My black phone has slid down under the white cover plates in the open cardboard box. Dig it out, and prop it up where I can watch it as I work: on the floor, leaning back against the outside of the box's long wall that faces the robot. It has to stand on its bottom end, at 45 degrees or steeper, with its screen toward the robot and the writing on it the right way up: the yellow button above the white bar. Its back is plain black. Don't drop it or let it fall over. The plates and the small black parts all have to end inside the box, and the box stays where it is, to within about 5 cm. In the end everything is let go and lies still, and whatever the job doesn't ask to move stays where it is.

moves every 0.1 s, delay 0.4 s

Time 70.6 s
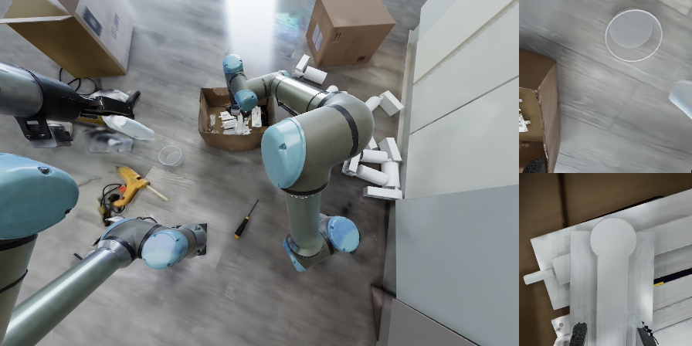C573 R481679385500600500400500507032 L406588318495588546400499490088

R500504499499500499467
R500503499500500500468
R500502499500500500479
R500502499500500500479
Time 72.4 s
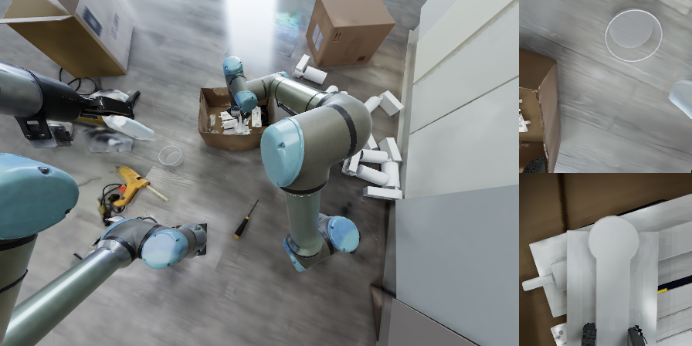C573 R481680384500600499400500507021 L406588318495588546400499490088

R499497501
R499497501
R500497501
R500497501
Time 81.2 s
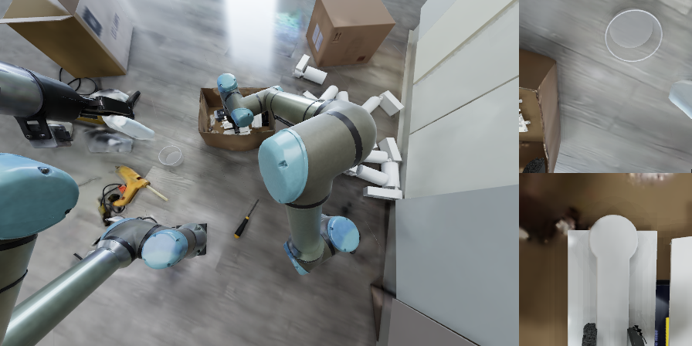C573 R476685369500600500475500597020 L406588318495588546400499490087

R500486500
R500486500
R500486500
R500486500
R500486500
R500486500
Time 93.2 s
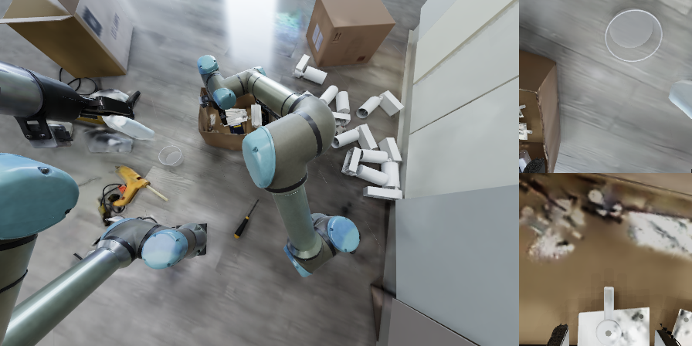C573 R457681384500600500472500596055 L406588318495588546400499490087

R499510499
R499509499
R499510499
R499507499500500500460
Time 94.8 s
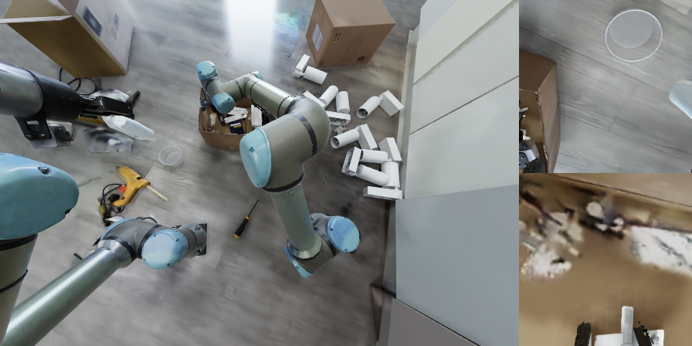C573 R455685384500600500472500596027 L406588318495588546400499490087

R500502498
R500502498
R501500494
R503499489
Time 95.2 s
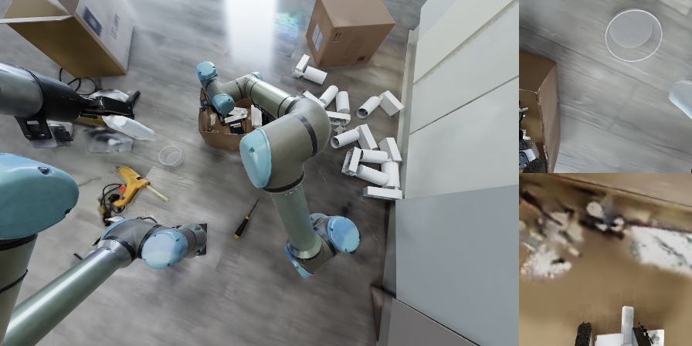C573 R455685384500600501472499596027 L406588318495588546400499490087

R503499489
R502497489499500499474
R501494490499500499476
R502490488499500500476
R502489490500500500479
R501488490500500500482
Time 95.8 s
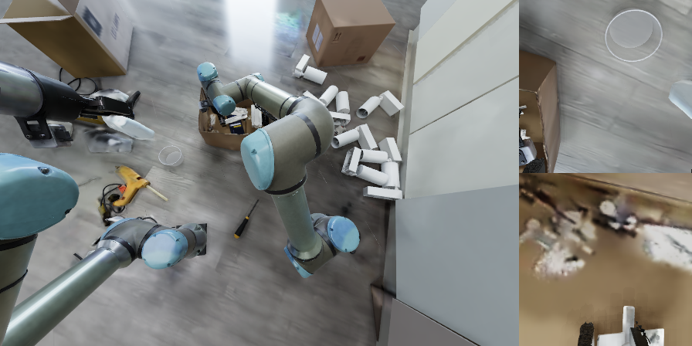C573 R456685381500600501472499596024 L406588318495588546400499490087

R501487491500500500485
R501487491500500500487
R501487491500500500490
R501491494500500500491
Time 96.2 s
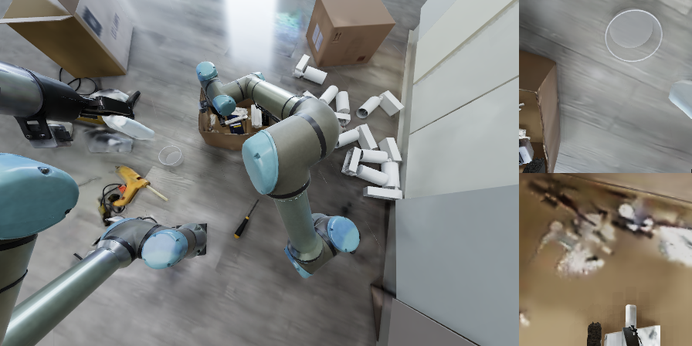C573 R457681378500600500472500596014 L406588318495588546400499490087

R500495497500500500493
R499499499500500500493
R499499500500500500494
hold
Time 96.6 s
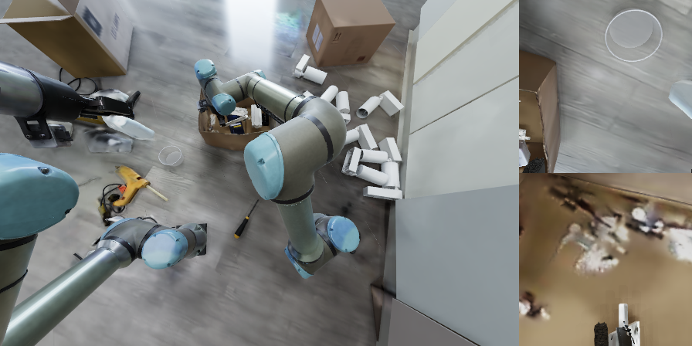C573 R457677375500600500473500596007 L406588318495588546400499490087

R497497497500492503494
R495495494501485506494
R494493492502479508494
R494492493502480508494
R494494492502479507494
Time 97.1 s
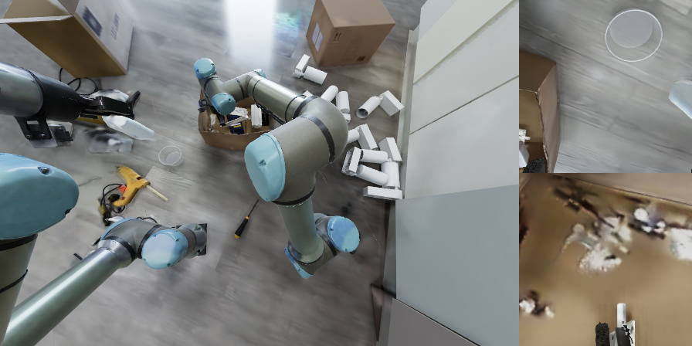C573 R457676375500600500472500596005 L406588318495588546400499490087

R494494492502480508494
R494496492502479508494
R494497493502480508494
R494500493502479507494
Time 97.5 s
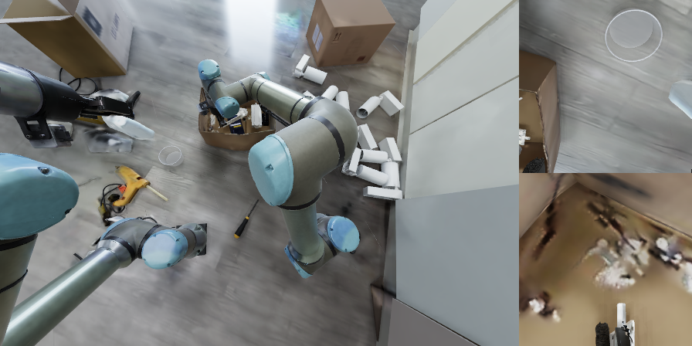C573 R455675372491600501450495586005 L406588318495588546400499490087

R494500492502480507494
R494501492502479508494
R494501492502480508494
R494501493502479508494
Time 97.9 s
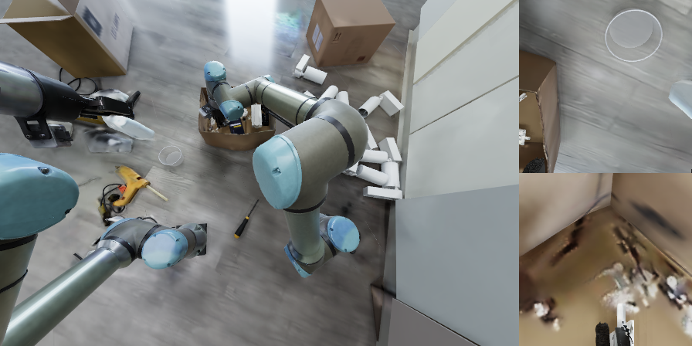C573 R453674369481598499430487570005 L406588318495588546400499490087

R494501492502480508494
R494501492502479508494
R494501492502480507494
R496500495502487505494
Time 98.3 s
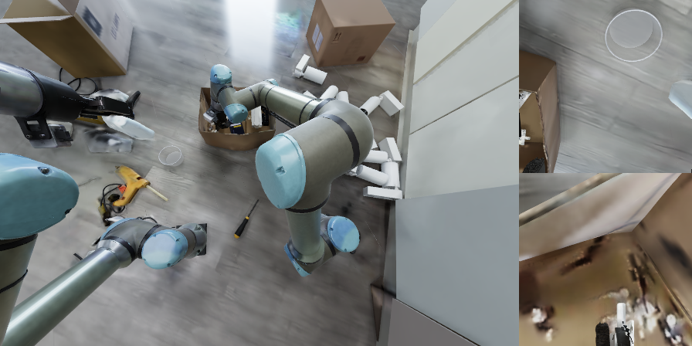C573 R451674366472596495415478549005 L406588318495588546400499490087

R497502495501488505494
R497503495501487505494
R497501496501487505494
R497503497501490504494
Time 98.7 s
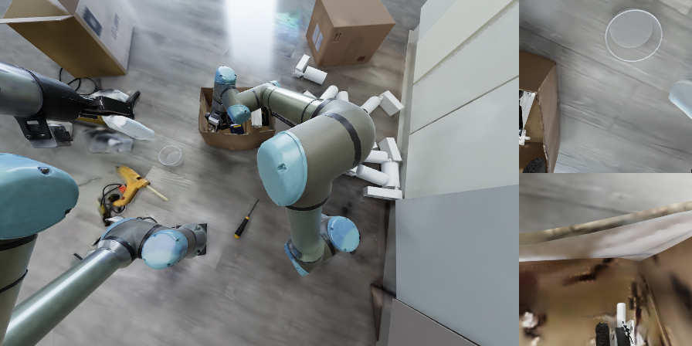C573 R448674363465593490408469525005 L406588318495588546400499490087

R497503497501491503494
R497505495501490503494
R498503497500493502494
R498503497500496502494
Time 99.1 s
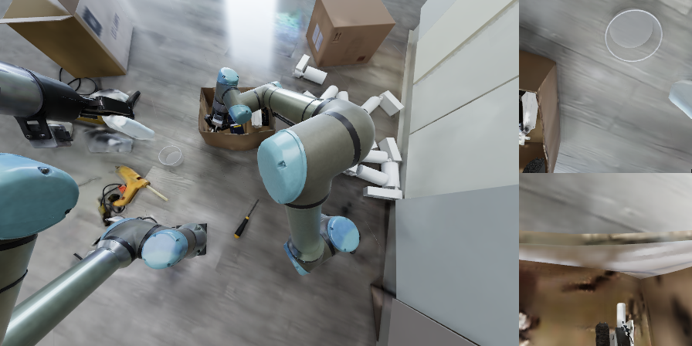C573 R447675361462591486408463511005 L406588318495588546400499490087

R499504498500498501494
R498504498
R498504498500498501494
R498504498
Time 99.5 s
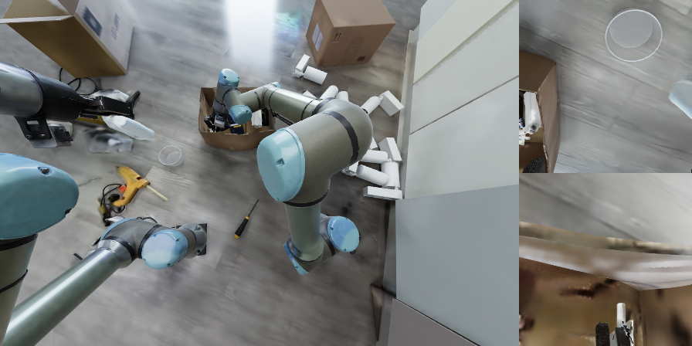C573 R446676360460590482408460501005 L406588318495588546400499490087

R498504498500498501494
R499504499
R499504498500498500494
R499503498
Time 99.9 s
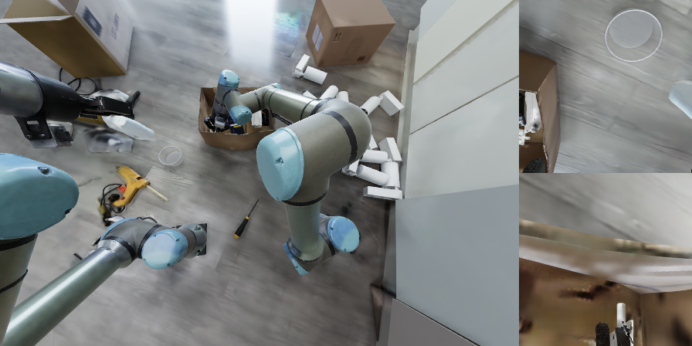C573 R446677359460590482409459499005 L406588318495588546400499490087

R499503498
R499503499
R499504500
R499504499500499500494
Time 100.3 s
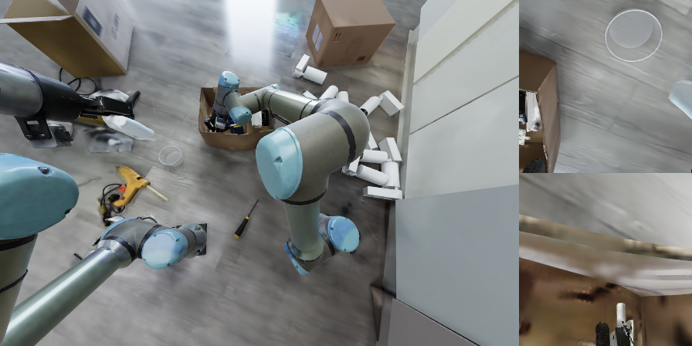C573 R445678359460590481409458497005 L406588318495588546400499490087

R500504499
R499503499
R499504499
R499504499
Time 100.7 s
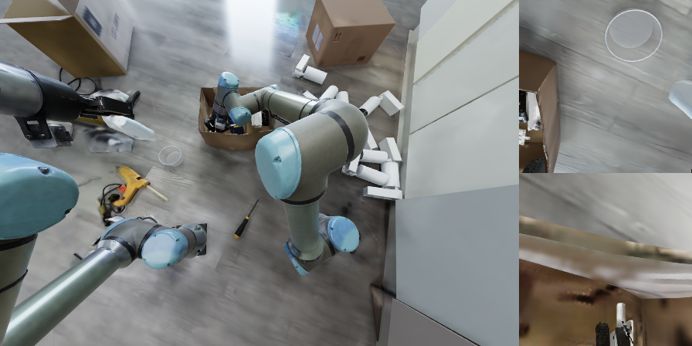C573 R445679359460590481409458496005 L406588318495588546400499490087

R500502499
hold
hold
hold
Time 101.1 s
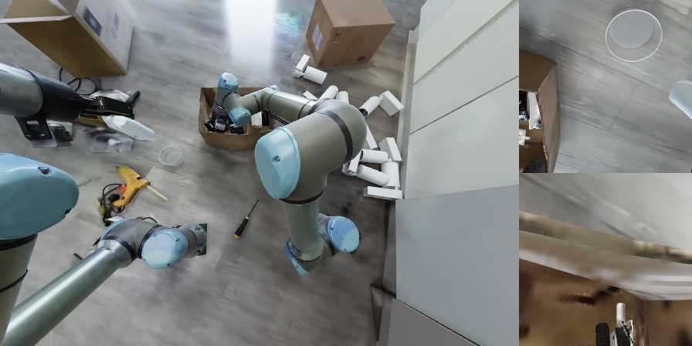C573 R445680358460590481409458496005 L406588318495588546400499490087

hold
R500501500500499501531
R500501500500499501531
R500500500500500501531
R501500501500501500518
R501500501500500500506
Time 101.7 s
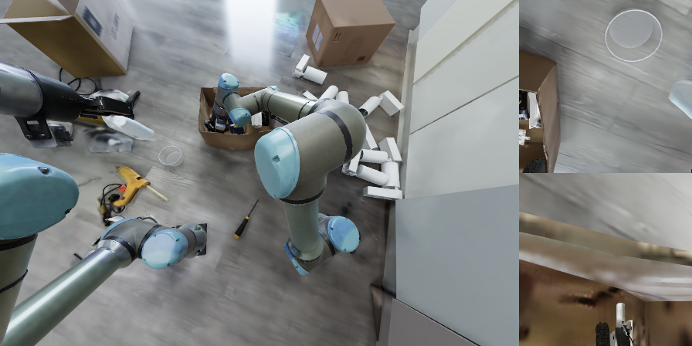C573 R445680358460590481409458495005 L406588318495588546400499490087

hold
hold
hold
hold
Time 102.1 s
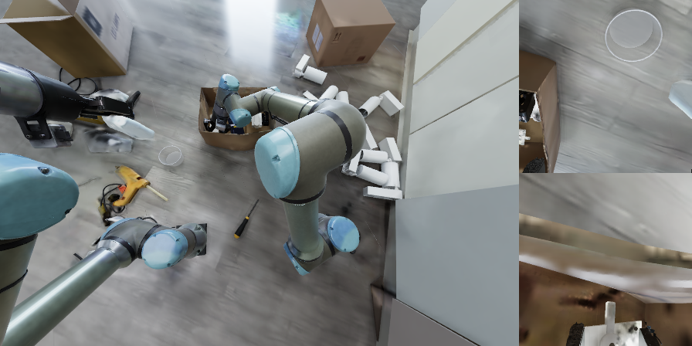C573 R445680358459589480409458495036 L406588318495588546400499490087

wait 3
R500496500
R500491500
R500487500500500500540
R501486500500500500540
R502487500500500500540
R503486501500500500537
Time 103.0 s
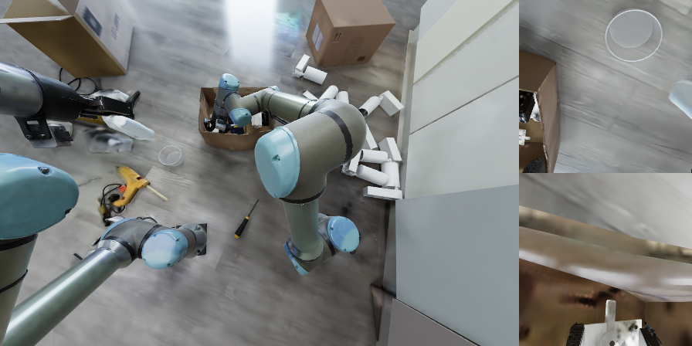C573 R445680358459589480410458495036 L406588318495588546400499490087

R502490501500500500524
R501495501500500500512
hold
hold
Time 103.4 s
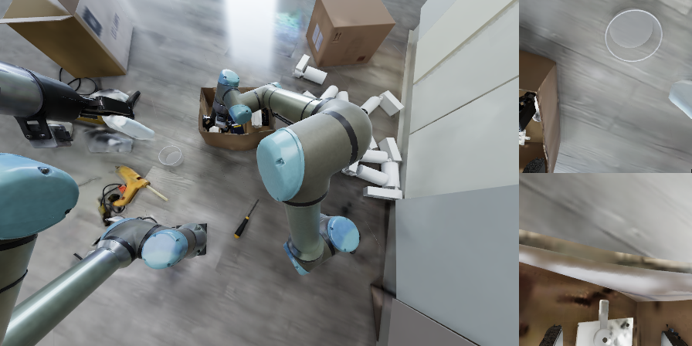C573 R446675358460589480409458495069 L406588318495588546400499490087

hold
R503501503502499499500
R512507512507498495500
R524513526514496490500
R535516537519494486500
R542515544522493483500
R545513546522493481500
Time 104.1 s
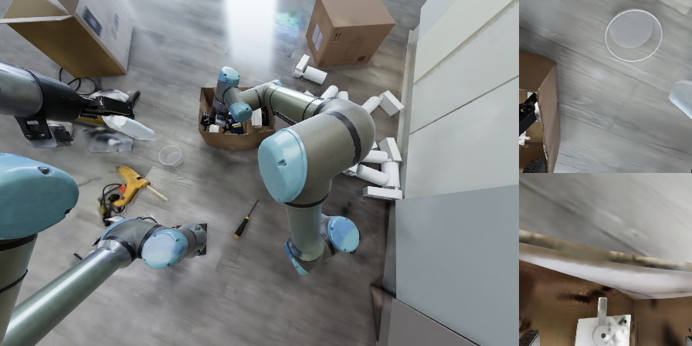C573 R447674359460590481409459494087 L406588318495588546400499490087

R544507544520494482500
R536503535515496485500
R524501522510498490500
R511502509504499495500
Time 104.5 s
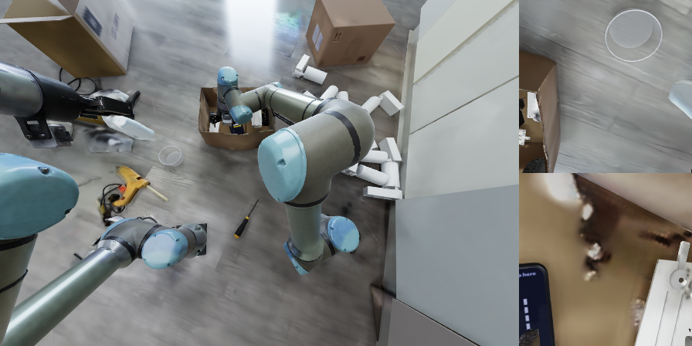C573 R459678373478597502405478479087 L406588318495588546400499490087

R503502501
R500502498
hold
hold
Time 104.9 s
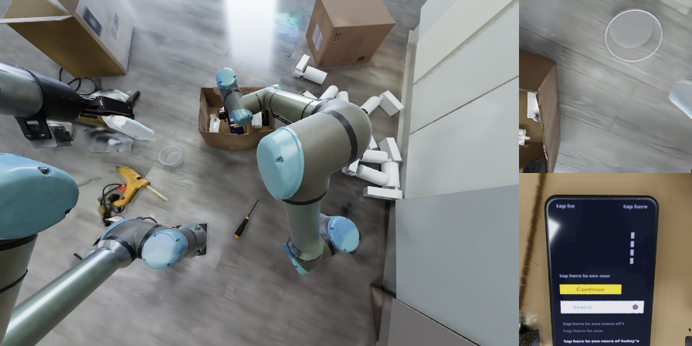C573 R471679385494598520404499473087 L406588318495588546400499490087

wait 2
R500506501
R500511502
R500513503
R501512503
R501513503
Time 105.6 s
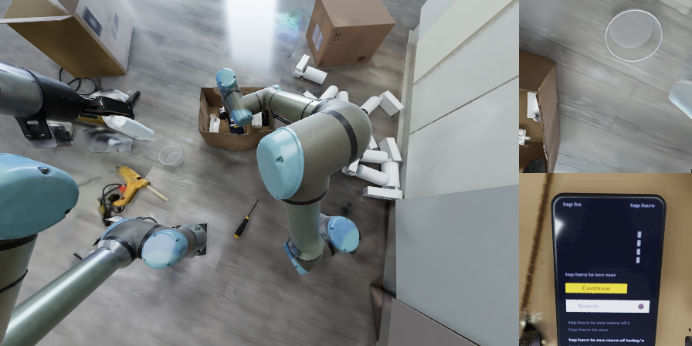C573 R471679385494598520404500472087 L406588318495588546400499490087

R501513503
R500513503
R500512504
R500510507
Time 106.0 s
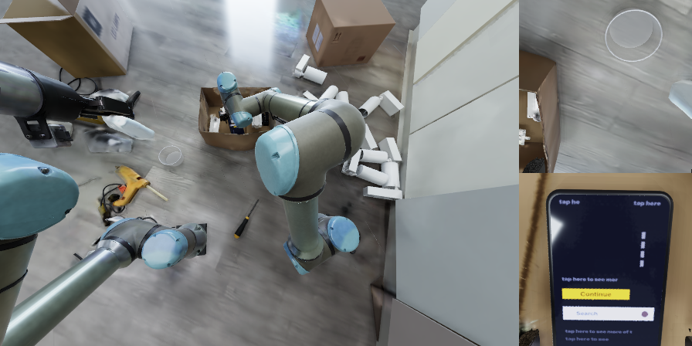C573 R471684386494598520404500472087 L406588318495588546400499490087

R499507511
R498504513
R497502513
R497500513
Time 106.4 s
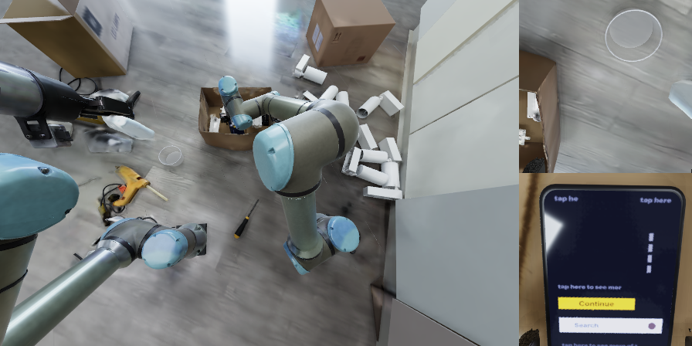C573 R471689387494598519404500472087 L406588318495588546400499490087

R497500514
R497500514
R497500513
R498500508
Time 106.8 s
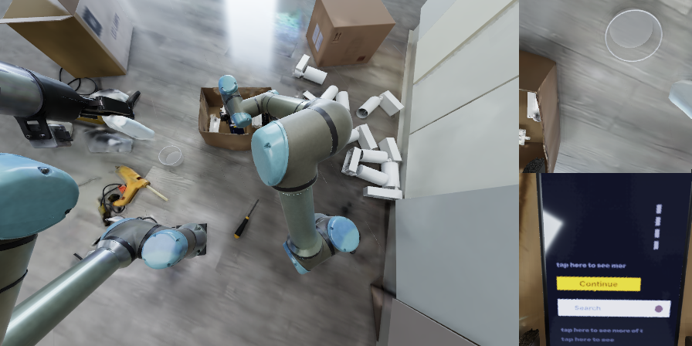C573 R470690391494598520404500472087 L406588318495588546400499490087

R500500504
R502500497
R503499492
R502499492
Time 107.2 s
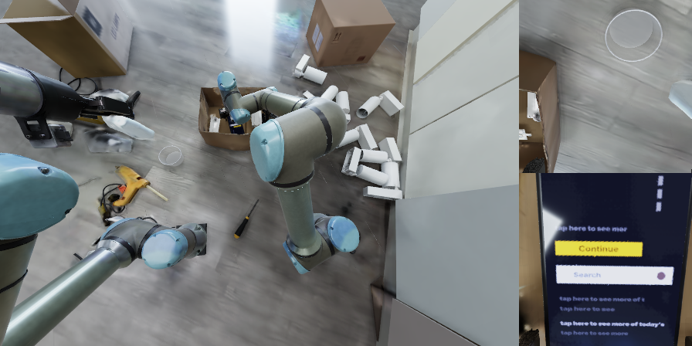C573 R469690396494598520404500472087 L406588318495588546400499490087

R501497493
R501497493
R501497492
R501497493
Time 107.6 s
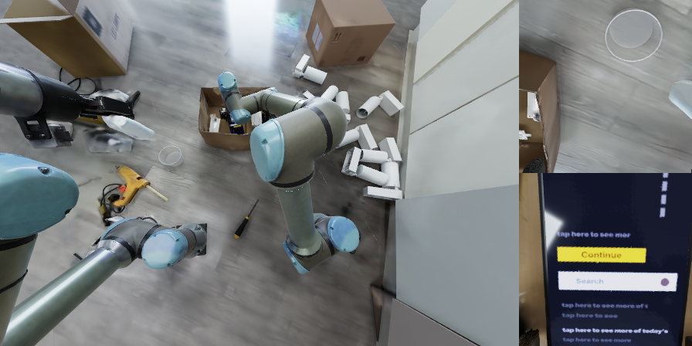C573 R470691394494598519404500472087 L406588318495588546400499490087

R501497493
R501497493
R501496494
R501497495
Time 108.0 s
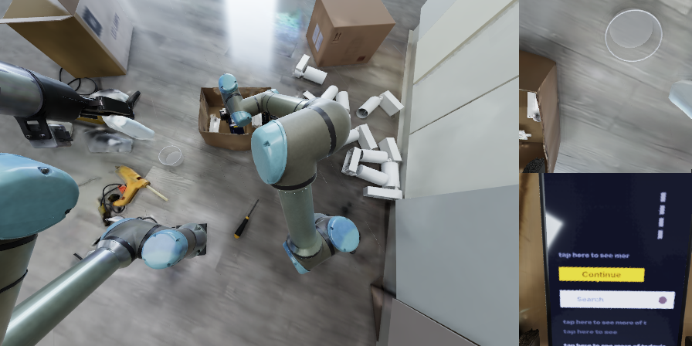C573 R470690392494598519404500472087 L406588318495588546400499490087

R501496496
R500497496
R500496496
R500497496
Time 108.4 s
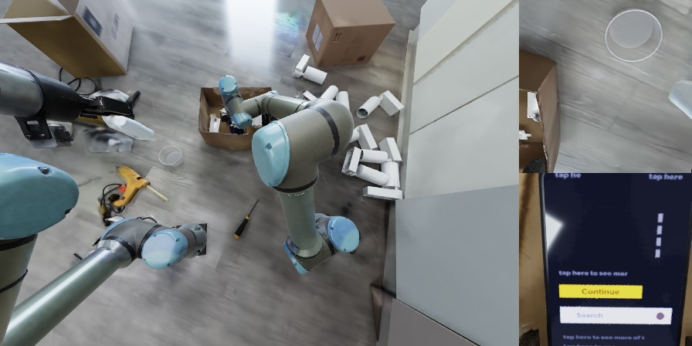C573 R471690389494598519404500472087 L406588318495588546400499490087

R500496497
R500497498
R500497498
R500497498
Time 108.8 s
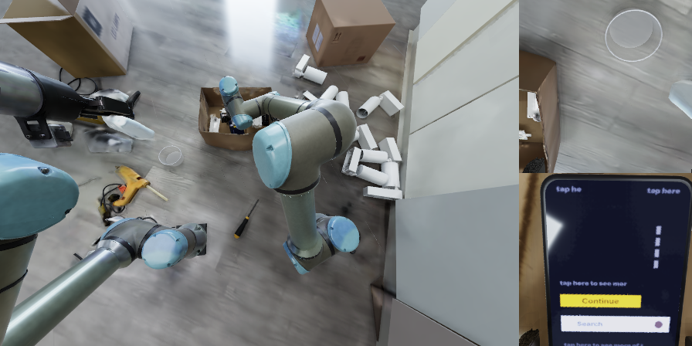C573 R471690388494598519404500472087 L406588318495588546400499490087

R500497498
R500497498
R500497497
R500497497
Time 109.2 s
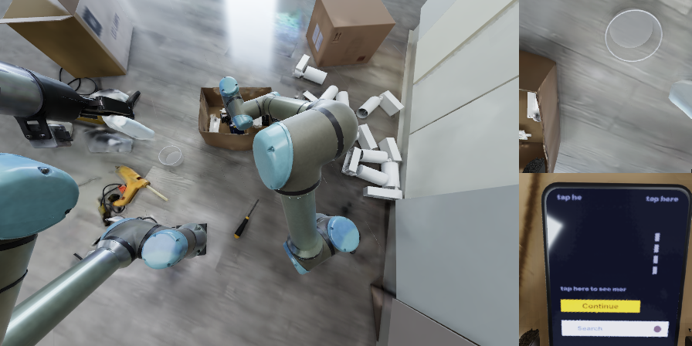C573 R472689387494598519404500472087 L406588318495588546400499490087

R500497498
R500497498
R500496498
R500497498
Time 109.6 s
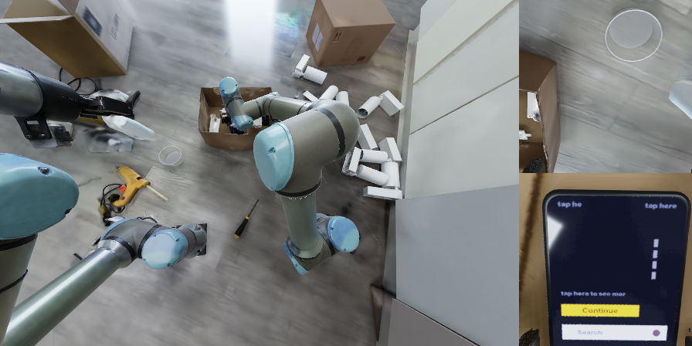C573 R472689386494598519404500472087 L406588318495588546400499490087

R500497499
R500498500
R500498500
hold
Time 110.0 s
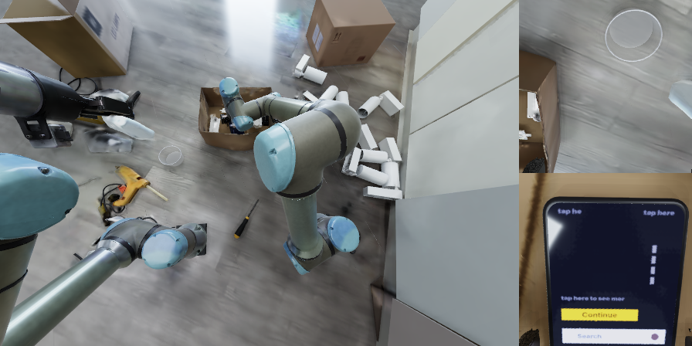C573 R472688385494598519404500472087 L406588318495588546400499490087

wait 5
R500503500
R500505500
R500508500
R500510499
R500508499
R500505499
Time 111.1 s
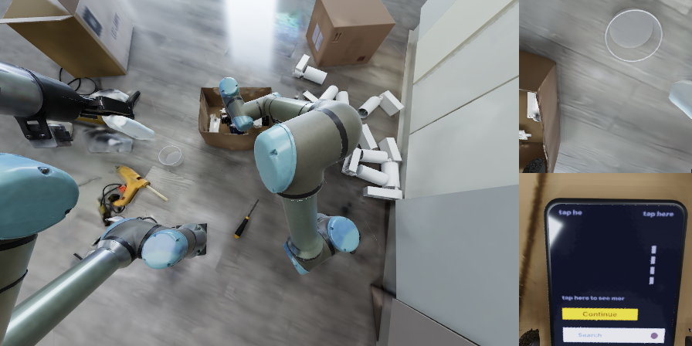C573 R472688385494598520404500472087 L406588318495588546400499490087

R500503500500501500460
R500503499500501500460
R500502500500500500460
R500501499500500500460
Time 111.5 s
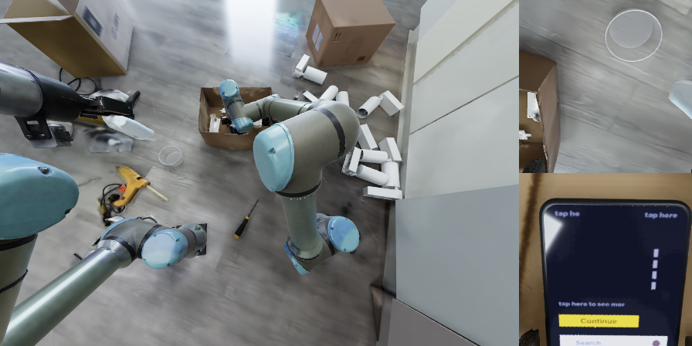C573 R472690385494598520404500472087 L406588318495588546400499490087

R501501499499500500460
R501501499499500500460
hold
hold
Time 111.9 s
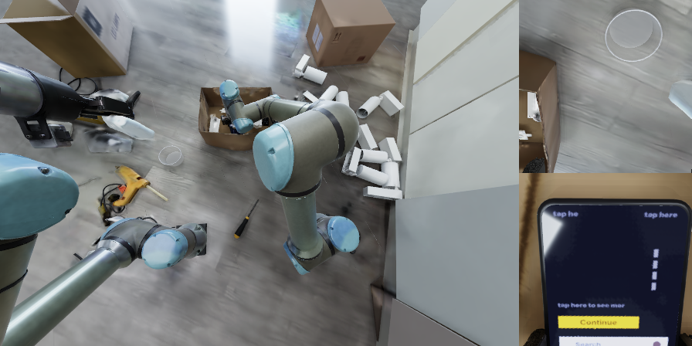C573 R472690385494598520404500473078 L406588318495588546400499490087

hold
hold
R502499495
R503497491
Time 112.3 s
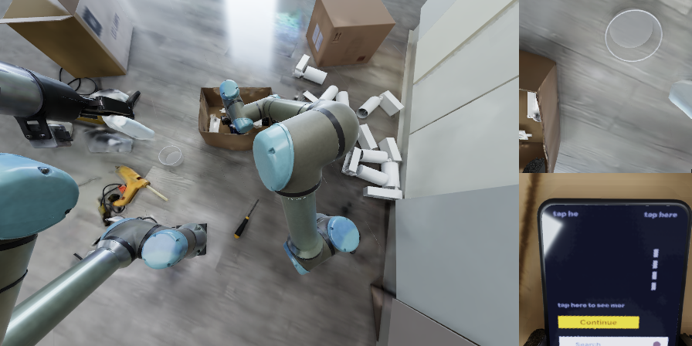C573 R472690385494598520404500473078 L406588318495588546400499490087

R503497492
R501496493
R501496493
R501495492
R501491495
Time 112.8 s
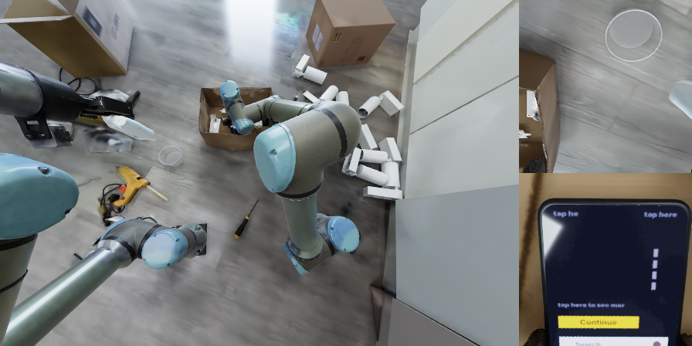C573 R473690383494598519404500472078 L406588318495588546400499490087

R501486497
R500483498
R500483499
R500483499
